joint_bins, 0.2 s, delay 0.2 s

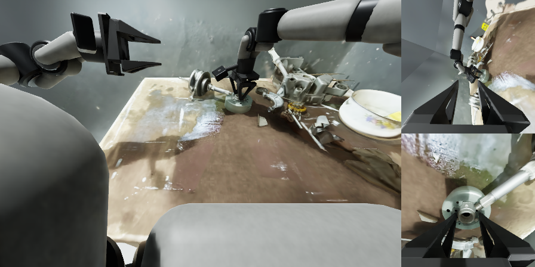R joints -93 28 -79 -76 13 23 -78, 558 -86 52, 0 0 -100, 97 25 0, 45. L joints -64 89 -59 -106 37 -69 -39, 403 159 243, 13 -98 -13, -44 6 -90, 39. Torso joints 360. Base. Camera 64 60 338, 70 1 -71, 0 -100 -1

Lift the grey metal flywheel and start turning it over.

128 128 128 128 128 128 128 122 128 128 128 128 128 128 128 112 128 128 128 128
